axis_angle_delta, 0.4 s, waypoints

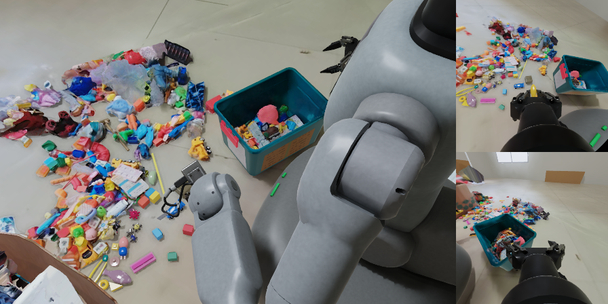R 305 -465 244, 76 30 -58, 38 -92 2, 97. L 365 123 212, 44 -35 -83, -35 -92 20, 20. Camera -22 559 1202, 32 -48 -82, -83 -56 0

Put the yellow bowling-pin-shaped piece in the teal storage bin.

left position: 1.2 -14.7 3.4; rotation: -0.53 0.32 -0.79 8.1; gripper: 0.0
